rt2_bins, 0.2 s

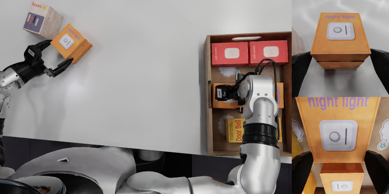R 199 -359 25, -1 0 -100, 100 -4 -1, 63. L 329 140 58, 61 -62 -49, -70 -72 3, 76. Camera 147 -198 740, 7 13 -99, 1 -99 -13

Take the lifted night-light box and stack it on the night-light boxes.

0 128 128 146 128 128 128 91 128 125 145 131 126 126 0
